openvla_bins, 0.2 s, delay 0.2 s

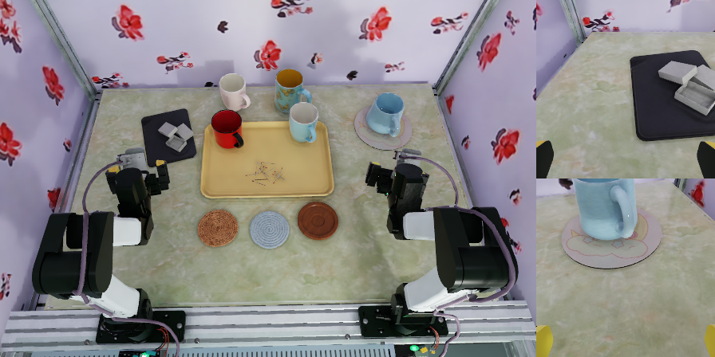R 342 -23 1031, 19 -53 83, 97 20 -10, 93. L -343 -30 1011, -26 -61 75, 97 -15 21, 93. Camera 955, 0 -51 -86

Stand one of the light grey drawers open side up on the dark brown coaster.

128 128 128 128 128 128 255 132 117 138 114 134 109 230
